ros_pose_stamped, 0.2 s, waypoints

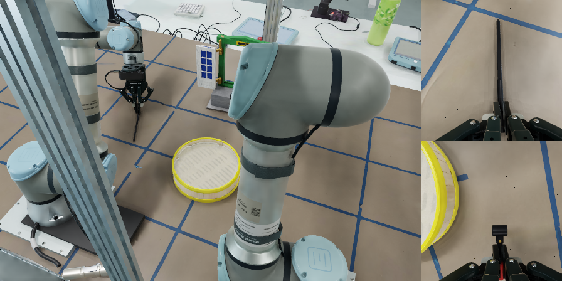R 445 -116 77, -1 0 -100, 97 -22 -1, 6. L 468 358 19, -44 -19 -87, -39 92 0, 7. Camera -367 -279 928, 63 26 -73, 37 -93 0
right_pose: {position: {x: 0.4451, y: -0.1159, z: 0.0769}, orientation: {x: -0.783, y: -0.623, z: 0.003, w: 0.004}}
right_gripper: {position: 0.0061}
left_pose: {position: {x: 0.4680, y: 0.3580, z: 0.0188}, orientation: {x: 0.194, y: -0.949, z: 0.052, w: 0.245}}
left_gripper: {position: 0.0073}

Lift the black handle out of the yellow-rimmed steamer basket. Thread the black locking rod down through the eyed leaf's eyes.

right_pose: {position: {x: 0.4646, y: -0.1225, z: 0.0300}, orientation: {x: -0.814, y: -0.581, z: 0.006, w: 0.003}}
right_gripper: {position: 0.0000}
left_pose: {position: {x: 0.4680, y: 0.3580, z: 0.0189}, orientation: {x: 0.193, y: -0.949, z: 0.052, w: 0.245}}
left_gripper: {position: 0.0003}
